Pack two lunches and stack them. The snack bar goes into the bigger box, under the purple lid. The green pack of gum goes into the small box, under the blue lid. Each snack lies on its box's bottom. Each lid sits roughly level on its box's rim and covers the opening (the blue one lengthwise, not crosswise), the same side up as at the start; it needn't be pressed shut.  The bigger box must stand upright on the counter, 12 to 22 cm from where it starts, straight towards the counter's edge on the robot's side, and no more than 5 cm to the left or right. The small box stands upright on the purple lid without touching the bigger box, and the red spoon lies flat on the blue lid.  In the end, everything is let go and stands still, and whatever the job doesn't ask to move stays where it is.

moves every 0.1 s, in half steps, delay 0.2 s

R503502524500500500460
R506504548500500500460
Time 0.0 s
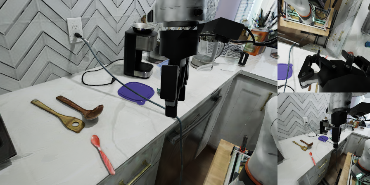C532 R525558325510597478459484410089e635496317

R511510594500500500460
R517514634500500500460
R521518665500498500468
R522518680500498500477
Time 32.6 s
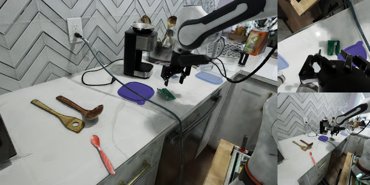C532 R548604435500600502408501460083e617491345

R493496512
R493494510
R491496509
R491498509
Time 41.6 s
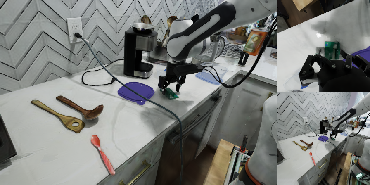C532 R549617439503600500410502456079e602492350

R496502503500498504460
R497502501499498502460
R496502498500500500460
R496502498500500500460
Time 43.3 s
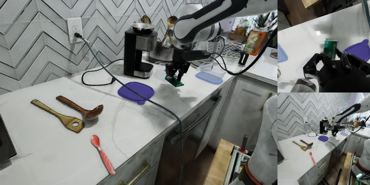C532 R563598453498600501414499449045e610491349

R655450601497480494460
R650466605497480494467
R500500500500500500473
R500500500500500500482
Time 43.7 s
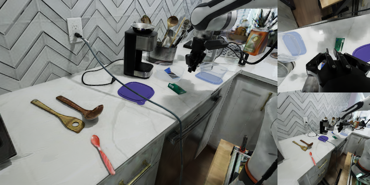C532 R585592467496600502419498441014e610492350

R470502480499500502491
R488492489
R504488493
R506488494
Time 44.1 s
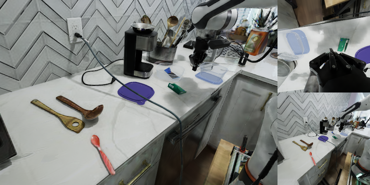C532 R582594466496600501420498440000e607492352

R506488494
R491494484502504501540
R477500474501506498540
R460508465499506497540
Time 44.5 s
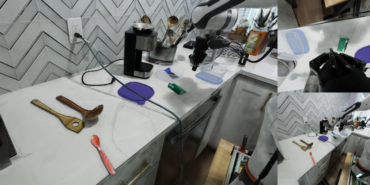C532 R582593466496600502420497441004e607492351

R449516459500504496540
R445520459500504496540
R446520457501504494540
R447524458500504496538
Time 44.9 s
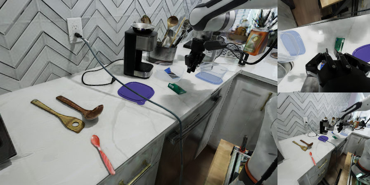C532 R575595461496600501418498442040e609492350

R449526459500504496530
R455538465500504496521
R462546469500504496512
R474550477
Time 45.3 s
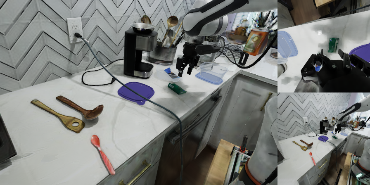C532 R565600454498600500417498444077e608492349

R483552484
R492538494
R498524499
R499512502
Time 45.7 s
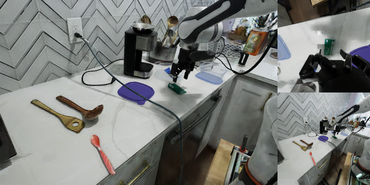C532 R562606451498600501417499444079e607492350

R498506504
R498504504
R499506502
R499504502
R499504502
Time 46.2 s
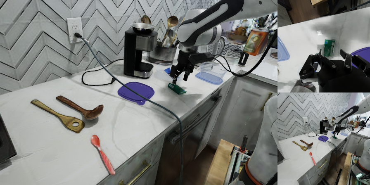C532 R562607451499600501417500444079e606492350

hold
hold
R500498504
R503496504
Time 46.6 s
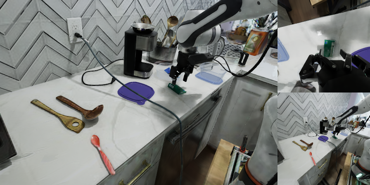C532 R562608451499600501417500445079e605492350

R503496504
R503496504
hold
hold
hold
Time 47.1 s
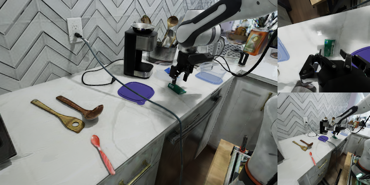C532 R562608452499600501416500445079e605492350

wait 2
R506514489
R513528480498500499500
R516538474
R517546473498502499500
R511544479
R507542483
